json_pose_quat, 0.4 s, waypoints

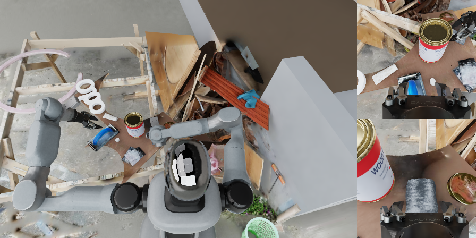R 463 147 9, 49 11 -87, 22 -97 0, 76. L 430 446 180, 27 -42 -87, -84 -54 0, 56. Camera -187 41 1190, 54 -3 -84, -1 -100 2
{"right": {"position": [0.463, 0.147, 0.009], "rotation": [0.028, -0.960, -0.110, -0.257], "gripper": 0.076}, "left": {"position": [0.430, 0.446, 0.180], "rotation": [0.124, 0.848, -0.462, 0.227], "gripper": 0.056}}

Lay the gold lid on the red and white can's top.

{"right": {"position": [0.448, 0.148, 0.034], "rotation": [0.028, -0.959, -0.112, -0.257], "gripper": 0.075}, "left": {"position": [0.435, 0.421, 0.180], "rotation": [0.110, 0.839, -0.491, 0.205], "gripper": 0.070}}
